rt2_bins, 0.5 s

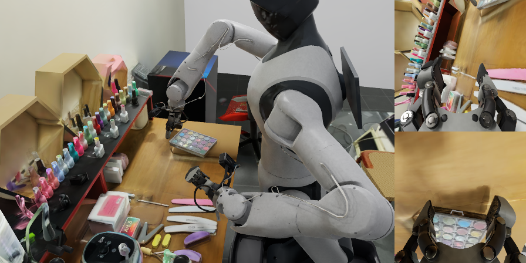R 496 -191 15, 18 4 -98, -14 -99 -6, 96. L 268 225 157, 70 -67 -23, -53 -28 -80, 59. Camera 88 950 890, 19 -79 -58, -97 -23 0

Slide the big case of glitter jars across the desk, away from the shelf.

0 80 126 128 130 135 93 54 90 114 111 141 91 101 128
